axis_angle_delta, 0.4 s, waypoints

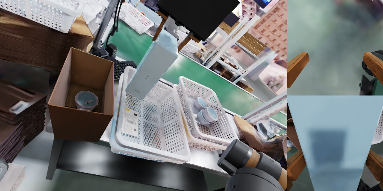R 516 -358 409, 2 1 -100, -80 -60 -2, 60. L 270 410 -401, 21 -1 -98, 0 -100 1, 72. Base. Head -49 54. Camera 330 -30 509, 33 -73 -60, -58 -66 48

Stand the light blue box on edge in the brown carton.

right position: 7.9 10.1 0.3; rotation: 0.01 0.03 1.00 17.9; gripper: 4.5
left position: 0.0 0.0 0.0
base: 0.0 0.0 0.1
head: 0.1 -0.1
